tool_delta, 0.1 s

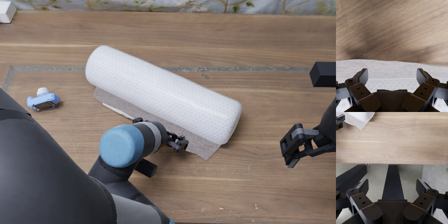R 247 493 213, -1 100 -3, 100 1 -2, 85. L -3 765 418, 30 79 54, -87 0 49, 85. Camera 790, 0 85 53, 100 0 0

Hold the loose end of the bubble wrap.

R500500499500501494500 L498502505500500500500
